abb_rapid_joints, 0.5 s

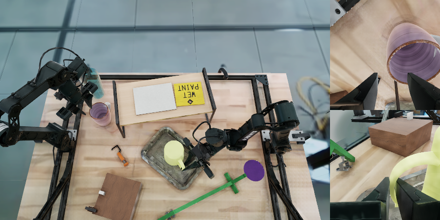R joints 5 110 27 63 -29 -2, -107 -61 82, -53 80 -29, 85 52 -11, 6. L joints 60 68 53 -79 14 -84, 119 345 150, -18 -19 -96, 82 -57 -4, 31. Camera -312 4 1072, 43 1 -91, 1 -100 -1
T_ROB_R: MoveAbsJ [4.7,110.2,26.7,63.4,-28.9,-2.4], vmax, fine, tool0;
T_ROB_R: g_MoveTo 6.1;
T_ROB_L: MoveAbsJ [60.1,68.5,52.8,-78.7,13.8,-84.1], vmax, fine, tool0;
T_ROB_L: g_MoveTo 31.5;

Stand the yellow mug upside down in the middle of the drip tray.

T_ROB_R: MoveAbsJ [5.5,114.1,26.2,68.5,-27.3,-1.8], vmax, fine, tool0;
T_ROB_R: g_MoveTo 0.0;
T_ROB_L: g_MoveTo 32.9;
